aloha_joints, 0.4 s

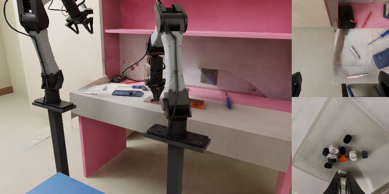R joints 40 110 73 -55 0 -2, 256 -93 21, -2 -2 -100, 67 -74 0, 10. L joints 13 76 99 -84 7 10, 272 353 314, 51 -1 -86, 1 -100 2, 98. Camera -660 -584 373, 81 49 -31, 51 -86 0
[0.228, 1.322, 1.733, -1.462, 0.126, 0.180, 1.00, 0.702, 1.913, 1.274, -0.953, -0.002, -0.035, 0.10]

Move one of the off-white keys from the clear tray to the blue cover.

[0.228, 1.322, 1.733, -1.462, 0.126, 0.180, 1.00, 0.739, 1.891, 1.519, -1.197, 0.038, 0.015, 0.00]
